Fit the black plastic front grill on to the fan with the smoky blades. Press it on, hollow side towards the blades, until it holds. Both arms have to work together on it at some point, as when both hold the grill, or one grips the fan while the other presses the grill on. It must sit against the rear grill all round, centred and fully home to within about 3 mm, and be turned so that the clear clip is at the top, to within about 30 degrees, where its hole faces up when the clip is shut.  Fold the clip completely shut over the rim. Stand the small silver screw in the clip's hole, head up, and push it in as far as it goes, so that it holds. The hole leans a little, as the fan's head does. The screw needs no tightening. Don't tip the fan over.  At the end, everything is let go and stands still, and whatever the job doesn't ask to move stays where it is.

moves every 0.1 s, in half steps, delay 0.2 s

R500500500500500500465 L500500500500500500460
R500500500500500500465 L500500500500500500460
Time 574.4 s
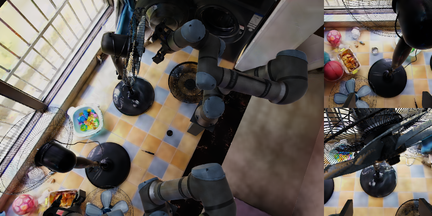C575 R490735384456587522545501589088 L403739213460589523547498588087

R500500500500500500465 L500500500500500500460
hold
R500500500500500500475 L500500500500500500460
R500500500500500500488 L500500500500500500460
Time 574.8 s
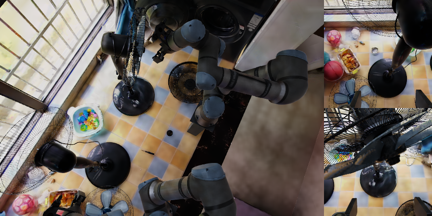C575 R490735384456587522545501589071 L403739213460589523547498588066

L500500500500500500460
L500500500500500500460
L500500500500500500462
L500500500500500500477
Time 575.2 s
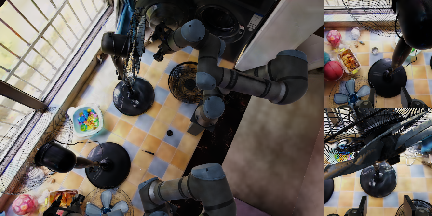C575 R490735384456587522545501589053 L403739213460589523547498588030

L500500500500500500490
L500500500500500500493
hold
hold
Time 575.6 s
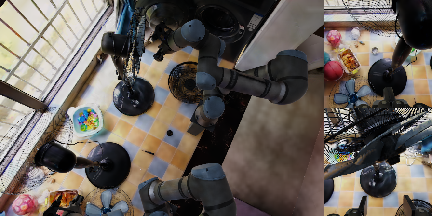C575 R490735384456587522545501589052 L403739213460589523547498588001

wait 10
R502514508499504498500
R506550531495514498500
R519606564488532494500
R541672600483550492500
R578734631475570490500
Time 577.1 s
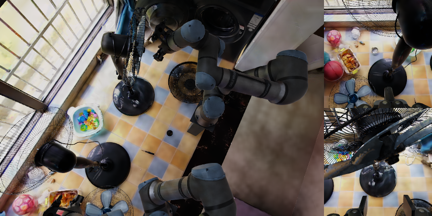C575 R491737385456587522547501588052 L403739213460589523547498588000

R572700610481558492500
R612734615476570491500
R591674581482552495500
R632708584478564495500
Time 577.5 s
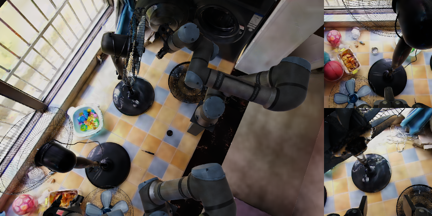C575 R497759398465591524566505575052 L403739213460589523547498588000

R672734574473572495500
R647692554479560497500
R675706539476566496500
R682698516477566498500
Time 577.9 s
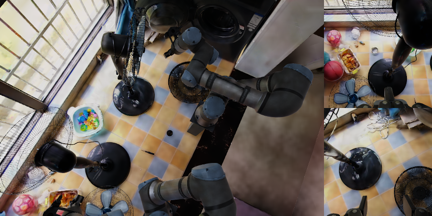C575 R511784409474593524583509554052 L403739213460589523547498588000

R646652504481552498500
R640638492482548500500
R609604486487538500500
R575572487491526500500
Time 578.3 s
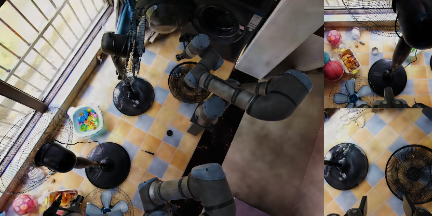C575 R531807412481596521595512530052 L403739213460589523547498588000

R547544491494516501500
R526524494496508502500
R512512497
R505506497
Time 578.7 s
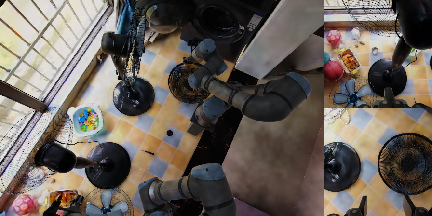C575 R542817411483597519598513518052 L403739213460589523547498588000

R502502499
hold
hold
hold
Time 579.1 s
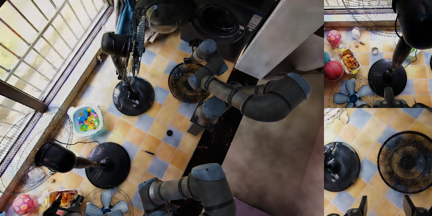C575 R543818411483597518598514517052 L403739213460589523547498588000

hold
R504506505500502500500
R516522515499510498500
R535546528497520499500
R559576541494532501500
R587604549493544503500
R615630547491552504500
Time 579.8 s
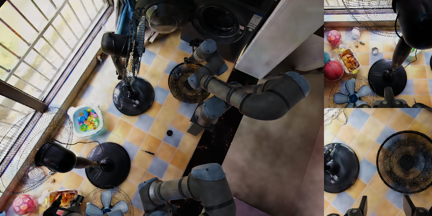C575 R544820412484597519598514513052 L403739213460589523547498588000

R640648540490560507500
R657658523488564508500
R667660503488564508500
R664652482491562509500
